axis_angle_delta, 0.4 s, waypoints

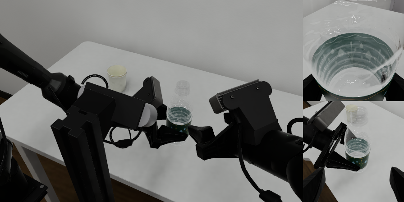R 182 -101 277, 55 65 -52, 76 -65 -1, 72. L 256 -17 168, 50 -78 -38, -84 -54 0, 58. Camera -154 -137 632, 67 31 -67, 42 -91 0

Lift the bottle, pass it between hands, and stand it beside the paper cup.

right position: 0.0 -0.2 -0.5; rotation: -0.70 0.63 -0.32 0.9; gripper: 7.2
left position: 0.0 0.0 0.0; rotation: 0.75 0.06 -0.66 0.1; gripper: 5.3
